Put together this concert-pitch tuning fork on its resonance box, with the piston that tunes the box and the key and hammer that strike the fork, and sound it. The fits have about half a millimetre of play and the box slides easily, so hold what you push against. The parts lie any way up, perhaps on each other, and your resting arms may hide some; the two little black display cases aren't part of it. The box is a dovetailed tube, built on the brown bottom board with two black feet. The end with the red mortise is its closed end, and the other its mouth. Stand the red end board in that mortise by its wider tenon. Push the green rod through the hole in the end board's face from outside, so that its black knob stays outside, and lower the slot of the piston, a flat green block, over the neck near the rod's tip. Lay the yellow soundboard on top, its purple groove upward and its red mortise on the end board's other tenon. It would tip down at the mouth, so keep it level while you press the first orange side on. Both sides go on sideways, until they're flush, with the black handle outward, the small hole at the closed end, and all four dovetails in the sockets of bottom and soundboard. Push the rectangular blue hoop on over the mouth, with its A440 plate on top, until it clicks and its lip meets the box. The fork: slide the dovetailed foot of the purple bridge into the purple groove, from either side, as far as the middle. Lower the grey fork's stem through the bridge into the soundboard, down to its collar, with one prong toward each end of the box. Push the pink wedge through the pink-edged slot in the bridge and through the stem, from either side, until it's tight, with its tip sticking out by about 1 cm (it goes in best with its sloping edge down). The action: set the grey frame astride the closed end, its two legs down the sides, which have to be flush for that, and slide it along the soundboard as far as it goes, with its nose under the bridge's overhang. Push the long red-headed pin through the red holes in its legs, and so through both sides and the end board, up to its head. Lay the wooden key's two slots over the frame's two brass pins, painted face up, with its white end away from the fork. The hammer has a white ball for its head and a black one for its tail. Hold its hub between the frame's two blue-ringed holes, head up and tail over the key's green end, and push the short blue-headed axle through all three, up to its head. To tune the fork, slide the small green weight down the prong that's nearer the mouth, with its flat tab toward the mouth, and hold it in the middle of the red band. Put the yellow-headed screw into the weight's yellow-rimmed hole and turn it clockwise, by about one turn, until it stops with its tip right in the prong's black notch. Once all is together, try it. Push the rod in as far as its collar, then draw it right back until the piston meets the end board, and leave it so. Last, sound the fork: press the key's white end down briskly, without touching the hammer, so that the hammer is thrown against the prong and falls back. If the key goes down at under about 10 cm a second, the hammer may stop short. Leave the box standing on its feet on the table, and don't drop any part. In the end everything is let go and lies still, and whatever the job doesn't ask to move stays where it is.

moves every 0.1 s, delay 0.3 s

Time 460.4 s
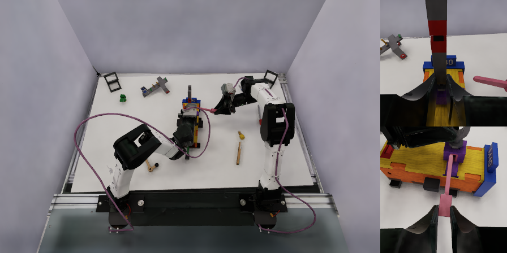C559 R528713400405531493491495599017 L499705402507489599600500493014

L501508501
L501509500
L501508500
L502508500
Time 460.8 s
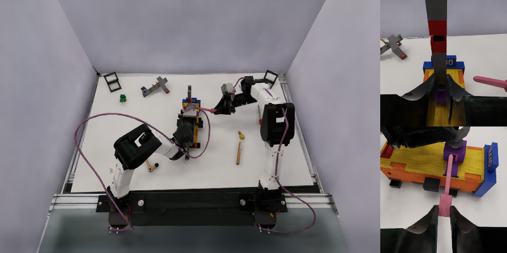C559 R528713400405531493491495599017 L499705402507488599600500493014

L501508500
L501508500
L501508500
L502508500
L502507500
L501507500
L501507500
L501507500
L502507500
L501507500
L501507500
L502504500
L503501500
L504502500
L504501500
L504501501
L505502501
L504503501
L503504501
L503505501
L501506501
L502507501
L502507501
L502507500
L502507501
L502507501
L501507501
L502507501
L502507501
L502507500
L502507500
L502507501
L501507501
L502507501
L503503500
L504499499497501501490
L505499500497500501490
L506499500
L507499500
L507500499
L507501499
L508502498
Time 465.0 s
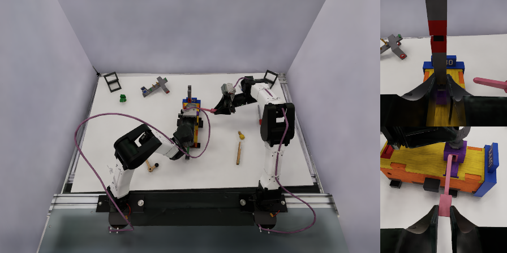C559 R528713400405531493491495599017 L500705402507489599600499493014

L507503499
L506504499
L505505499
L504505500
L503506500
L502507499
L502508500
L502508499
L502507499
L502508499
L502508499
L502507499
L502507499
L502508499
L502507500
L502508499
L502508499
L502508499
L502508499
L502501500
L502494501
L503492500
L504489500
L504488500
L504487500
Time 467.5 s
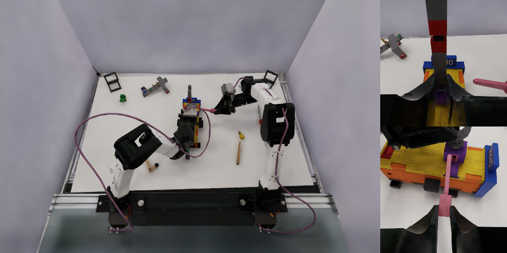C559 R528713400405531493491495599017 L500705402506489599600499493014

L504487500
L504487500
L503487499
L503487499
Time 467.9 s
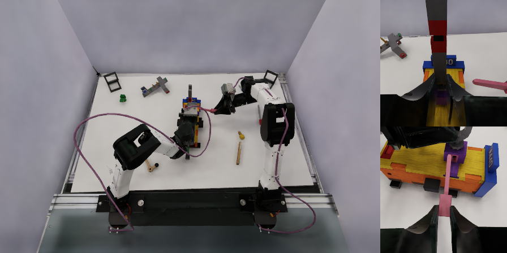C559 R528713400405531493491495599017 L500705403507491599600500493014

L503487499
L503487499
L501485500
L501485500
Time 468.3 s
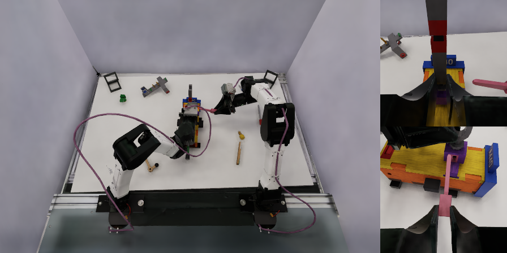C559 R528713400405531493491495599016 L500705403507492599600501493014

L501485500503500499490
L500485500504500499490
L500486500504500499490
L500486500504500498490
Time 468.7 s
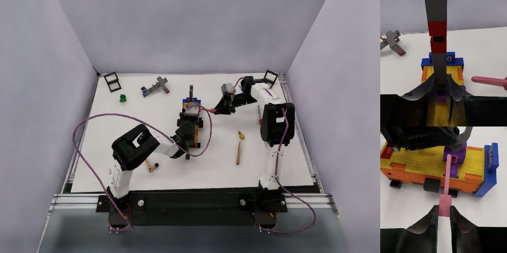C559 R528713400405531493491495599016 L501706403508495600600502492014

L500486500504500498490
L500486500504500498490
L500487500504500498490
L500487500503499497490
